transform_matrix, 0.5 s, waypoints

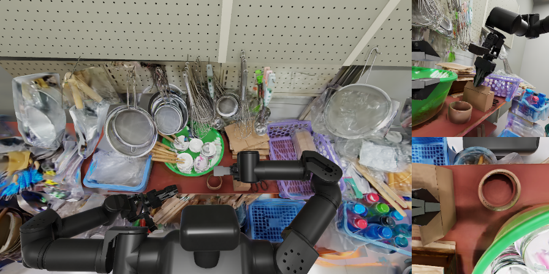R 384 -151 116, 25 1 -97, 97 4 25, 0. L 270 155 188, 48 -88 -3, -16 -5 -99, 26. Camera 7 10 1172, 49 0 -87, 2 -100 1
right matrix: -0.045 0.968 0.246 0.384 0.999 0.043 0.013 -0.151 0.002 0.246 -0.969 0.116; gripper: 0.000
left matrix: -0.864 -0.163 0.476 0.270 -0.475 -0.050 -0.879 0.155 0.167 -0.985 -0.035 0.188; gripper: 0.026

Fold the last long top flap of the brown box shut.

right matrix: -0.048 0.970 0.239 0.384 0.999 0.047 0.010 -0.167 -0.001 0.240 -0.971 0.094
left matrix: -0.864 -0.163 0.477 0.270 -0.476 -0.049 -0.878 0.155 0.166 -0.985 -0.035 0.187
